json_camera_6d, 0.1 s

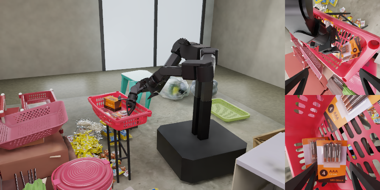R -98 127 1815, -23 92 -32, 0 32 95, 59. L 16 -16 1724, -55 59 60, 56 79 -25, 93. Camera 797, 0 -94 -34
{"right": {"position": [-0.098, 0.127, 1.815], "rotation": [-0.973, -0.219, 0.073, -0.002, 0.325, 0.946], "gripper": 0.059}, "left": {"position": [0.016, -0.016, 1.724], "rotation": [0.620, -0.199, 0.759, 0.564, 0.786, -0.254], "gripper": 0.093}}

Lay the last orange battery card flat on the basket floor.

{"right": {"position": [-0.097, 0.127, 1.811], "rotation": [-0.973, -0.220, 0.071, -0.003, 0.321, 0.947], "gripper": 0.060}, "left": {"position": [0.016, -0.016, 1.724], "rotation": [0.621, -0.199, 0.758, 0.563, 0.786, -0.255], "gripper": 0.094}}
